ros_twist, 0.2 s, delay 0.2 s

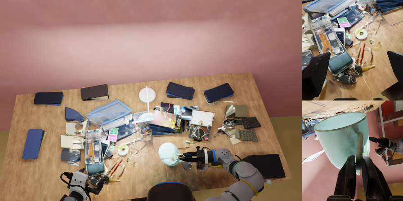R 224 -88 101, 7 99 -14, -96 10 27, 8. L 164 269 176, 75 -33 -57, -39 -92 3, 82. Camera 35 49 1030, 45 -2 -89, -6 -100 -1

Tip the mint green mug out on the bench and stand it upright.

right_twist: {linear: {x: 0.043, y: 0.025, z: 0.014}, angular: {x: 0.06, y: 1.54, z: -0.29}}
right_gripper: {position: 0.000}
left_twist: {linear: {x: 0.000, y: 0.000, z: 0.000}, angular: {x: 0.00, y: 0.00, z: 0.00}}
left_gripper: {position: 0.082}
